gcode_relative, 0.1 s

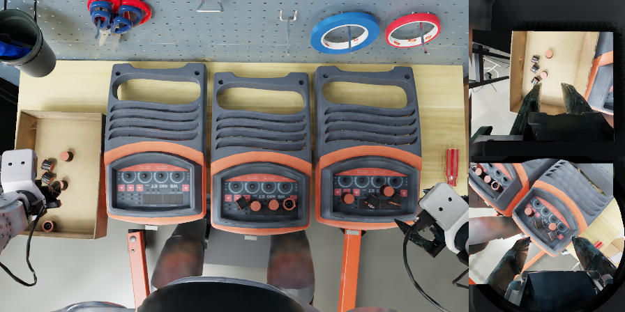R 142 -298 158, 36 39 -85, 73 -69 -1, 69. L 158 366 117, 29 10 -95, 14 -99 -6, 32. Camera 153 0 855, 10 2 -99, 3 -100 -2

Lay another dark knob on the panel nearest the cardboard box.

T1 G91 G1 X0.0 Y0.0 Z0.0 A0.0 B0.0 C0.0 S70.3
T2 G91 G1 X2.0 Y-0.5 Z-8.3 A-0.4 B0.0 C1.4 S31.7
